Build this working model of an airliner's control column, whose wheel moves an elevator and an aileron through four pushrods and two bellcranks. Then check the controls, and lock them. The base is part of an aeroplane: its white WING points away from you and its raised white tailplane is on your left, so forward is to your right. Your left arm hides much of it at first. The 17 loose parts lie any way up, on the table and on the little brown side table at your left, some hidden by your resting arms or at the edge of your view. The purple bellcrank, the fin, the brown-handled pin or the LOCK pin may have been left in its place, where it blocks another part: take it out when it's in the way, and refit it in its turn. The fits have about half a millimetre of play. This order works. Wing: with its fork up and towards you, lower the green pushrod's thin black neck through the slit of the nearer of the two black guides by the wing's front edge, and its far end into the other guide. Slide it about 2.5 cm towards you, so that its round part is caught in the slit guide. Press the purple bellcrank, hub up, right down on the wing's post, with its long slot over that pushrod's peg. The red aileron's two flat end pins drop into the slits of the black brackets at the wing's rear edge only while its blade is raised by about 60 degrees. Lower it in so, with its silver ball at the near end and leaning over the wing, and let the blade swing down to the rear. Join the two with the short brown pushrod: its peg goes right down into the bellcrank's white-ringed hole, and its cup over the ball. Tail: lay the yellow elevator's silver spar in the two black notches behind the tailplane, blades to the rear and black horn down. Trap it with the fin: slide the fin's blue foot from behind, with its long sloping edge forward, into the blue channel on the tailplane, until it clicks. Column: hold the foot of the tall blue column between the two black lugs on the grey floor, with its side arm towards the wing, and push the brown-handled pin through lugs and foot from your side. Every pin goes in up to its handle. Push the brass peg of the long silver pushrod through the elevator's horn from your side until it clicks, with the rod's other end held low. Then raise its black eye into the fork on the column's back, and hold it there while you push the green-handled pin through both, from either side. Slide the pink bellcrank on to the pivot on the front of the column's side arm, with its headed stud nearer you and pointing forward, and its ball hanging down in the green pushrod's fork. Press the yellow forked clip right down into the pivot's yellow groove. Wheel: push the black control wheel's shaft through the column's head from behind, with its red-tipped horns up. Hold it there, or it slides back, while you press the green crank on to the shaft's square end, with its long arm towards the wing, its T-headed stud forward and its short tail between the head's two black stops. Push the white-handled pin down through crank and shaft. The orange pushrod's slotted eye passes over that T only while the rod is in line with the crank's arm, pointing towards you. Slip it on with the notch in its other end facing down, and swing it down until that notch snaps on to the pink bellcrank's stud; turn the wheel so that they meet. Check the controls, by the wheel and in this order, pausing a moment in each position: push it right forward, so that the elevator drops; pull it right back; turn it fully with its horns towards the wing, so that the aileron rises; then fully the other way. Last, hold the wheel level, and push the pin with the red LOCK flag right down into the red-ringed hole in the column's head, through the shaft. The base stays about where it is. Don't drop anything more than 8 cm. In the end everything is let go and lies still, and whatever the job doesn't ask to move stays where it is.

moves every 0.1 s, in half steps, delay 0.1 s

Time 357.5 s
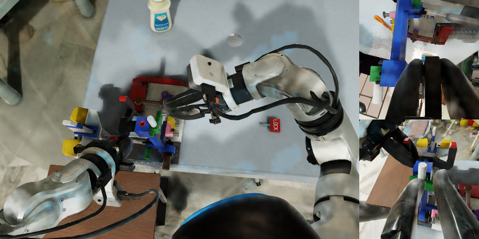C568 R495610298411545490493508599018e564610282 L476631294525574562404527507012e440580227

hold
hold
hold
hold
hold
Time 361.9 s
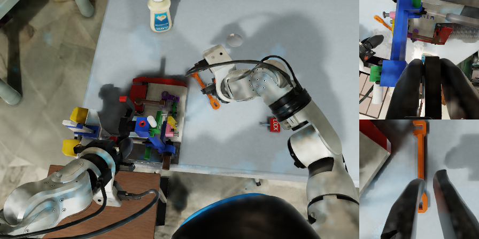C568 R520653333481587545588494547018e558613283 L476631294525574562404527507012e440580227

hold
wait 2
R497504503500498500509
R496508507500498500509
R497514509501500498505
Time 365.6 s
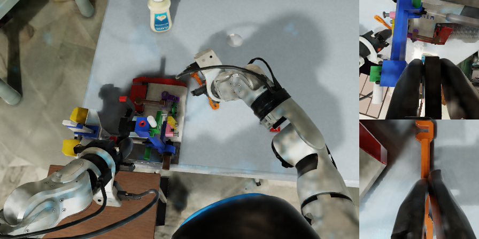C568 R516662337482588544587494548008e551612284 L476631294525574562404527507012e440580227

R497466497
R493464496
R493476496
R495488496
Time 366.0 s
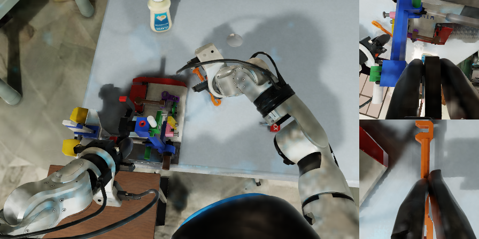C568 R517657337483588545587492548008e551611285 L476631294525574562404527507012e440580227

R497496497
R497496497
R496496499
R497498497
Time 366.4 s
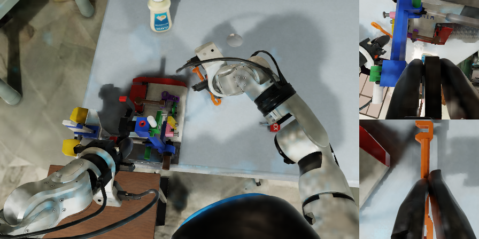C568 R517656337483588545587492548008e552610285 L476631294525574562404527507012e440580227

hold
hold
hold
hold
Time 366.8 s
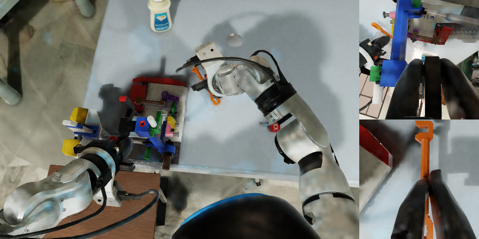C568 R516656337482588545587493548008e552610285 L476631294525574562404527507012e440580227

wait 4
L500502500507498498490
L499502502514494496490
L499502504518494496490
L501502504520496496490
L501500503515498499490
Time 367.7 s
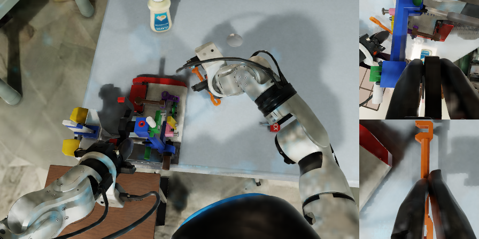C568 R516656337482588545587493548008e552610285 L475632294525569568404529506012e439582225

L502500501508500501490
hold
hold
hold
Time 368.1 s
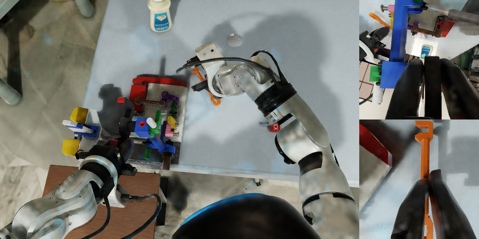C568 R516656337482588545587493548008e552610285 L476631295525566571404528507012e439582224

hold
R503500505e500500500
R510496514507502498493e504500499
R524492529514506496493e509498499
R535484548525510494493e515498499
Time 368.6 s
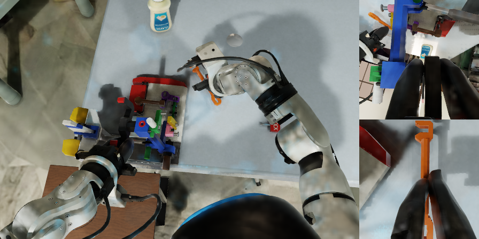C568 R517656338482587546588493547008e552610285 L476631295525566571404528507012e439582224

R548478563533512490493e520498498
R560468571542514489493e524498498
R569456578549512487493e529498495
R574442582554510484493e532498494
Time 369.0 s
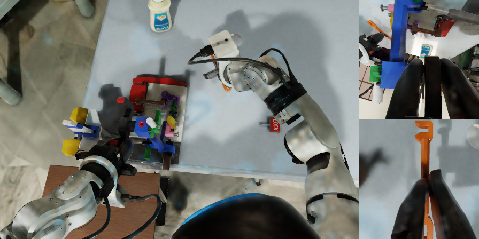C568 R526651348490577563590480538008e556610284 L476631295525566571404528507012e439582224

R576428582559508482493e532494494
R578414577564504479493e535494491
R572402567567498476493e539492490
R559390556568490472493e540490488
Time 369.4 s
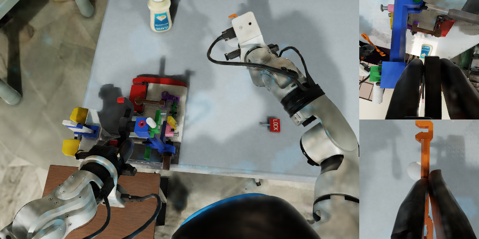C568 R541639360501552586589460523008e563609283 L476631295525566571404528507012e439582224

R545382541569484471493e539488486
R530382525568478468493e539488484
R512386508565470465493e540486482
R492394491561464462493e538484481
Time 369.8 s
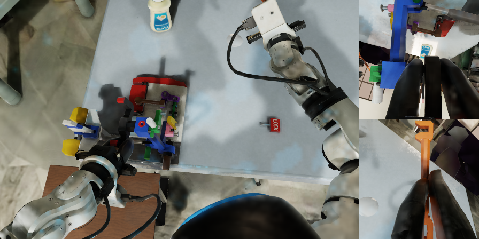C568 R549620366499514599578439510008e570606280 L476631295525566571404528507012e439582224

R475410473554458459493e539482479
R462428456548452459493e537480479
R452448444541448459493e535478478
R445470431533444458493e531478477
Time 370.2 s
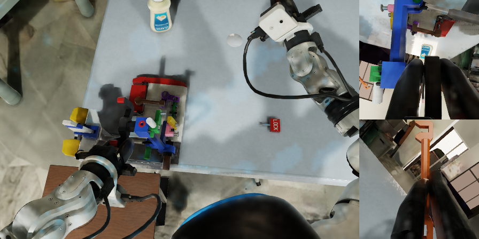C568 R546606360474486596560420505008e577603277 L476631295525566571404528507012e439582224

R444490422525444458493e529478476
R447508414518444460493e527478475
R452522410511446461493e522478478
R462534407504448463493e520478477
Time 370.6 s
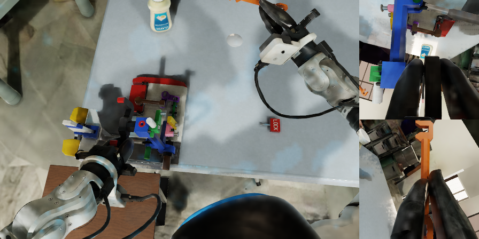C568 R538604346440483578537407508008e582599272 L476631295525566571404528507012e439582224

R472540408499452466493e518478479
R481542413495456471493e515482482
R489542420494462475493e511484485
R494540430492468478493e509486486
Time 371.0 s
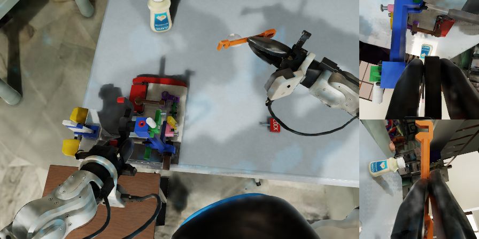C568 R533611330418497558514402516008e585595269 L476631295525566571404528507012e439582224

R500534443494474481493e508488490
R504526457494482487493e505492491
R507518473495490490493e504494493
R506510489497496495493e501496496
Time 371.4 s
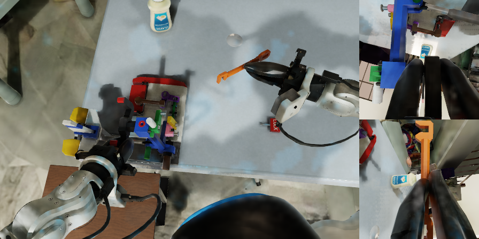C568 R533616320410508544502402521008e586593267 L476631295525566571404528507012e439582224

R507504498
R508502503
R509504505
R509502505
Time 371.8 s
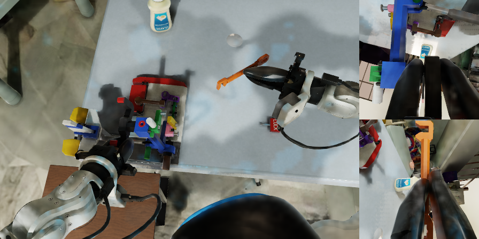C568 R532616318409509541501403522008e586592267 L476631295525566571404528507012e439582224

R509502505
R507502504
R505500504
hold
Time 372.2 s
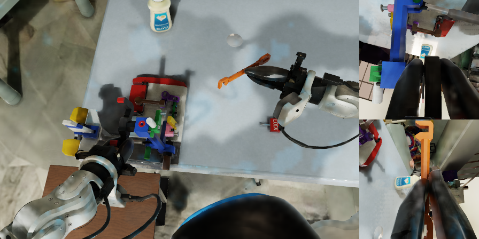C568 R533617319410509542500402522008e586592267 L476631295525566571404528507012e439582224

hold
R489500494500496500493e499502504
R460506480501482503493e491510514
R419510458505462504493e477520530
R382514431509442503493e463524549
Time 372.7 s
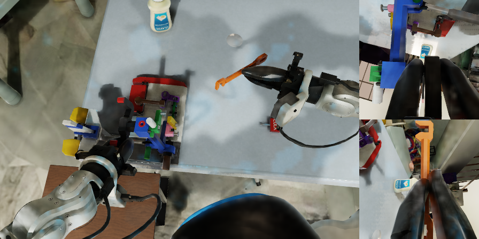C568 R529616317407508537500402521008e585593269 L476631295525566571404528507012e439582224

R369518407513428498493e447518556
R369520386515420492493e436510559
R386526375520418486493e429500554
R413528382521424482493e432490545
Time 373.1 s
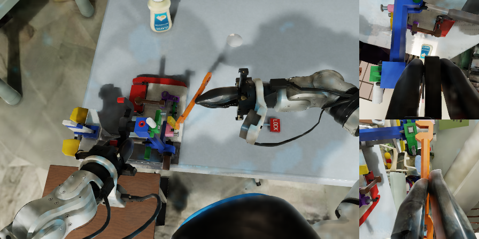C568 R507617301400505494494401510008e576596278 L476631295525566571404528507012e439582224

R440526402521436482493e440486535
R470522433513458486493e459488522
R489514469507480492493e480492508
R496506486501492496493
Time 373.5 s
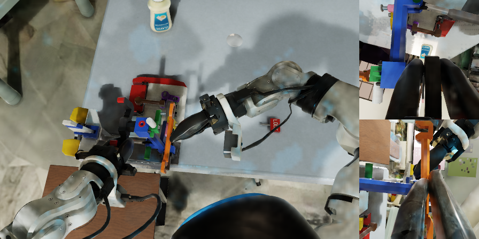C568 R498621287409516463485401495008e567594284 L476631295525566571404528507012e439582224

R495502490
R494498494
R494498494
R494498494
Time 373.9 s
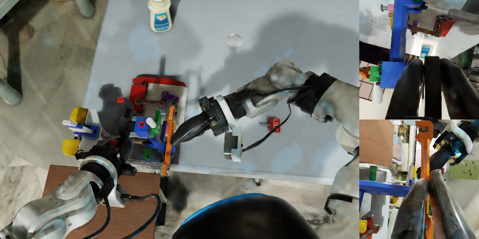C568 R498621286410517461483402495008e566594284 L476631295525566571404528507012e439582224

R497498497
hold
hold
hold
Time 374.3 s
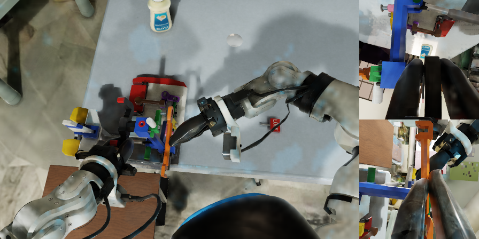C568 R497621286410517460484402494008e566594284 L476631295525566571404528507012e439582224

hold
R498498499496502501493
R496498501491502501493
R493496502487504500493
R492498504485506499493
R496498505490504499493
R497498503
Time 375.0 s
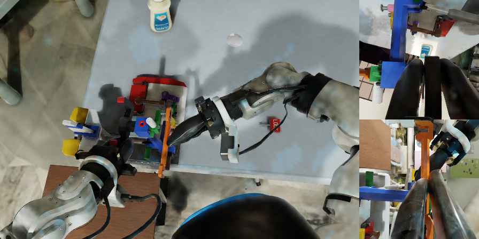C568 R496621286409515460484401501008e565594285 L476631295525566571404528507012e439582224

hold
hold
hold
hold
R500498500
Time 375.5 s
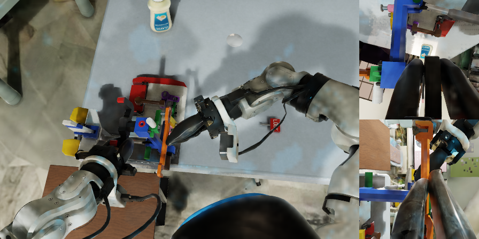C568 R496621286409514461483401503008e565594285 L476631295525566571404528507012e439582224

R496500501
R494500500
R493502502
R492502504
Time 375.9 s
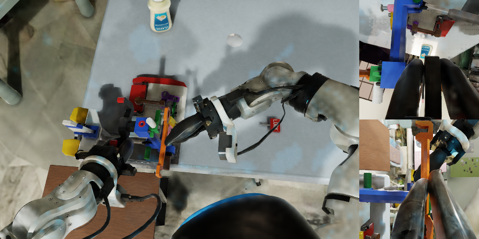C568 R495620286409514460483401503008e564594285 L476631295524566571404528507012e439582224

R493502502
R493502502
R494500500
R494500500
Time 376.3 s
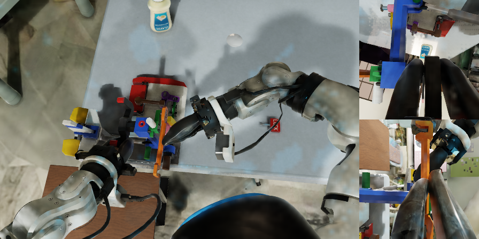C568 R494621286409514461483401503008e563595285 L476632295524566571404528507012e439582224

R494500500
R492500499
R494500500
hold
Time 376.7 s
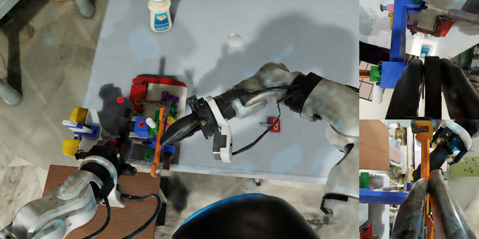C568 R493621286409514461483401503008e563595285 L475632295524566571404528506012e439582224

hold
hold
R500506500517494499493
R504514501532490500493
R506520502543488498493
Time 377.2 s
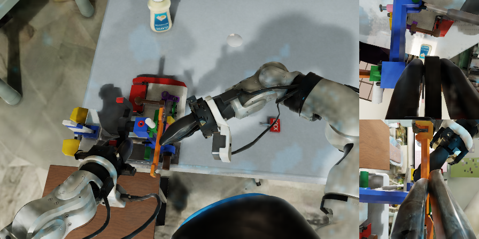C568 R493621286410516460483401498008e563594285 L475632295524566571404528506012e439582224

R505522504546488494493
R507522504547490493493
R506522506546490494493
R508520507546490494493
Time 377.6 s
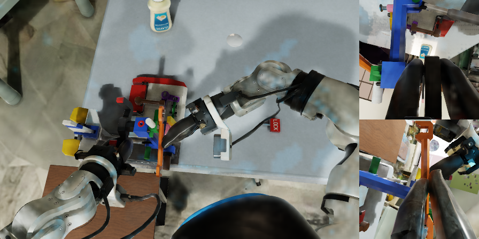C568 R494625287413529460482406472008e563593285 L475632295524566571404528506012e439582224

R508518509548490495493
R507518511548490495493
R506518513548490495493
R508516513548490495493
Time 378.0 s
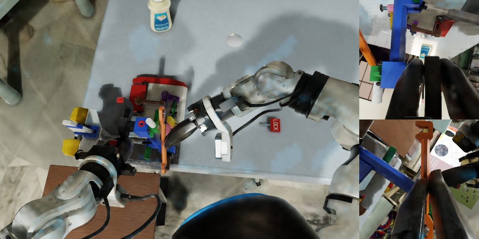C568 R495629288417542464482417447008e565592285 L475632295524566571404528506012e439582224

R508516515548488495493
R507514517548488495493
R507514517548490495493
R507512517548490495493
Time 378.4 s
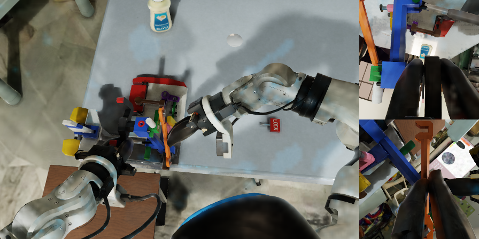C568 R496632291420553471484435426008e566591284 L475632295524566571404528506012e439582224

R506510519548490495493
R504506514533492496493
R504504514533492496493
R505506516537492496493
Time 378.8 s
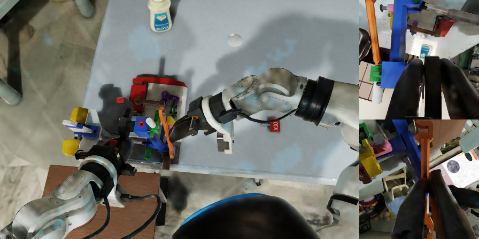C568 R497634293423560479487453413008e567590283 L475632295524566571404528506012e439582224

R504504514530494498493
R504504514532492498493
R503504516537492496493
R504502514531492496493
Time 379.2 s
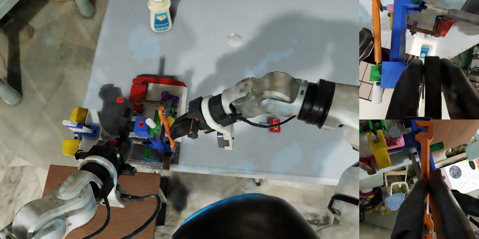C568 R497635296425565489490472404008e568589283 L475632295524566571404528506012e439582224

R504502508518496498493
R503500505506498500493
hold
hold
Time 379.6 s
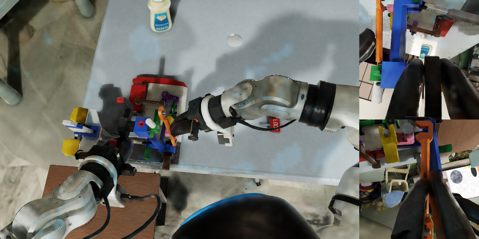C568 R498635297426566492491478403008e568589283 L475632295524566571404528506012e439582224

hold
hold
hold
hold
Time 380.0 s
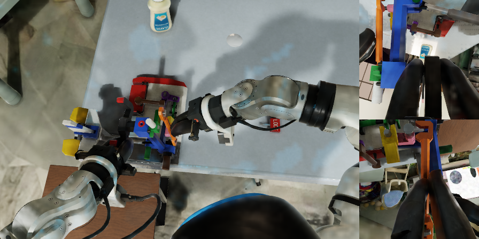C568 R498635297426567492492479403008e568589283 L475632295524566571404528506012e439582224

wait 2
R499498502504500499493
R497498503
R498498506508500501493
R497498508513498500493
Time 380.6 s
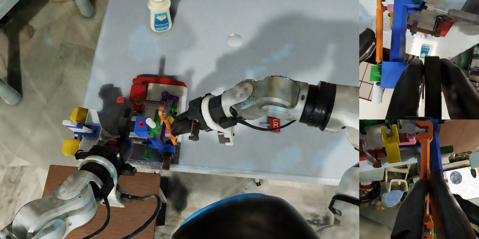C568 R498635297426567493492480402008e568589283 L475632295524566571404528507012e439582224

R497498508515498499493
R500500506513498498493
R500500506513498498493
R500500506513498498493
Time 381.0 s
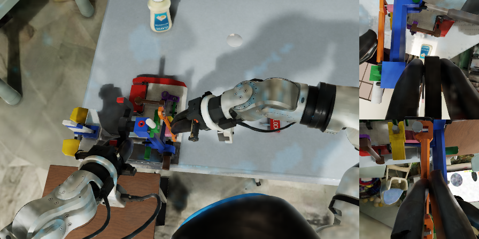C568 R498635298426567496493487401008e568589283 L475632295524566571404528506012e439582224

R500500506513498498493
R499500508515498499493
R500500506511498499493
R499498504506498500493
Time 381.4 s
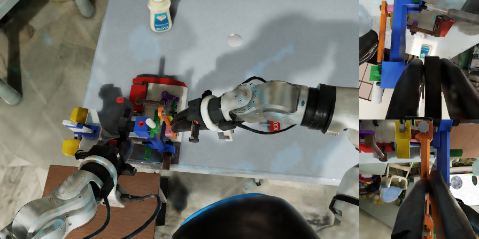C568 R498635299427568500495494400008e568589283 L475632295524566571404528506012e439582224

hold
hold
hold
R499500502502500501514
R499500502500500500510
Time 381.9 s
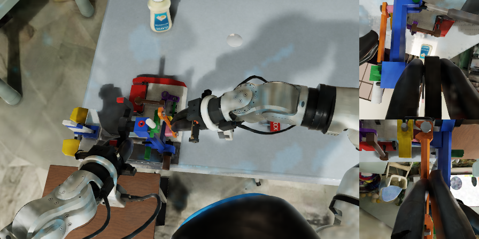C568 R498635300427568500495496400009e568589283 L475632295524566571404528507012e439582224

R500500500500500500507
hold
hold
hold
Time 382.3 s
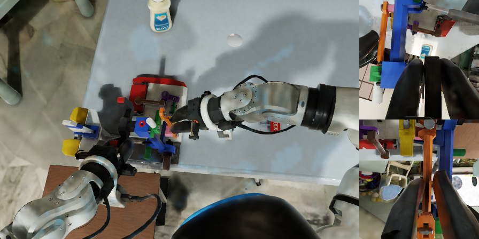C568 R498635300427568501495497400018e569589282 L476631295525566571404529507012e439582224

R507496498
R513490498
R523480495
R529472495
R532466494
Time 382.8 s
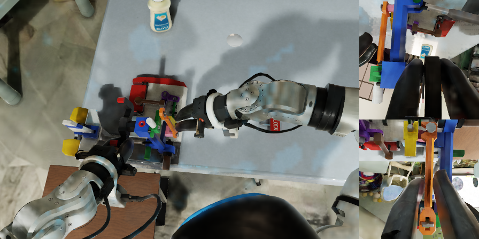C568 R501633300427569502494497400018e571587281 L476631295525566571404528507012e439582224

R530466491
R518478489
R505492491
R498498493
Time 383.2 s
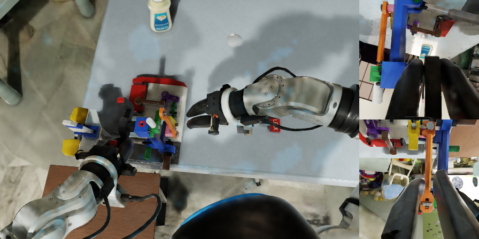C568 R506628300427568502495498400018e575585278 L476632295525566571404528507012e439582224

hold
hold
hold
hold
hold
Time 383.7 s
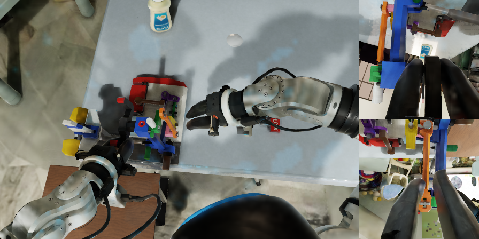C568 R506628299427568502495497400018e575584278 L476632295525566571404528507012e439582224

hold
hold
R501502503496510499533
R505504504492520499533
R515508507485538501520
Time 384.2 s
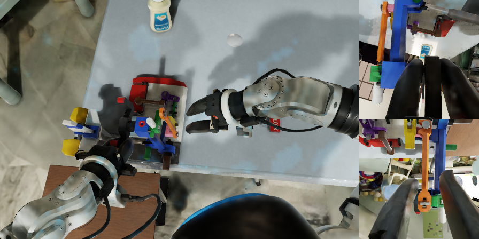C568 R506628299427568503490495401047e576584277 L476632295525566571404528507012e439582224

R521510507478550501500
R530516504472560501500
R535520503470562502500
R540522505470564502500
